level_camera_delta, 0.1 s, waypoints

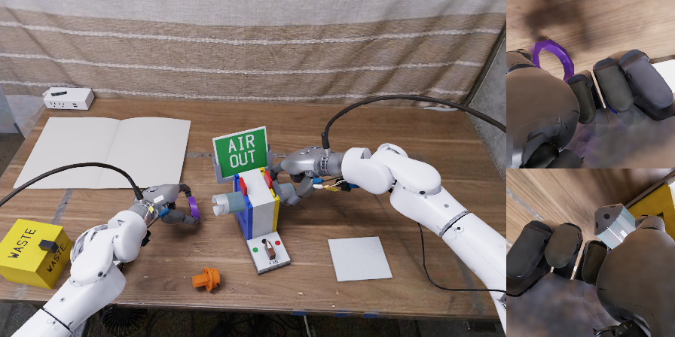R 86 722 558, -33 94 -12, 32 0 -95, 45, tips -17 -140 238, -16 -193 238, 4 -138 136, 28 -137 128, 36 -151 114. L -153 786 548, 36 92 12, -33 0 94, 63, tips -63 133 223, -62 208 224, -24 140 124, -1 144 121, 16 150 113. Camera 824, 1 75 66, 100 -1 0

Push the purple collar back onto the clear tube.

R499500500500500500455t500500500 L509453486500499501457t500500500l500500500
